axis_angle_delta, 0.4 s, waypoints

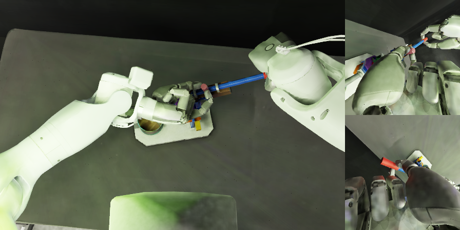R 501 -219 284, 5 -29 -95, -99 -11 -2, 13, tips -47 -81 195, -45 -101 195, -29 -74 101, -9 -77 96, 10 -85 87. L 477 -74 252, 62 -79 -1, -77 -61 17, 11, tips -40 86 191, -42 105 191, -23 80 98, -2 81 92, 15 86 84. Camera 175 2 1053, 28 0 -96, 0 -100 0

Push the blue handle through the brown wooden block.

right position: 0.0 -0.1 0.1; gripper: 0.0; thumb: 0.0 0.0 0.0; index: 0.0 0.0 0.0; middle: 0.0 0.0 0.0; ring: 0.0 0.0 0.0
left position: 0.0 0.0 -0.1; rotation: -0.44 -0.08 0.89 0.5; gripper: 2.5; thumb: 0.0 0.0 0.0; index: 0.0 0.0 0.0; middle: 0.0 0.0 0.0
